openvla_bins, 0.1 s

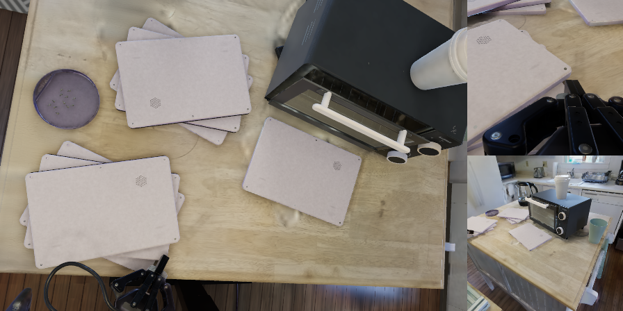R -136 204 665, 34 -72 61, 82 54 17, 2. Camera 735, 26 -8 -96

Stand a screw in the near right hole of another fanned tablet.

128 128 128 128 128 128 0
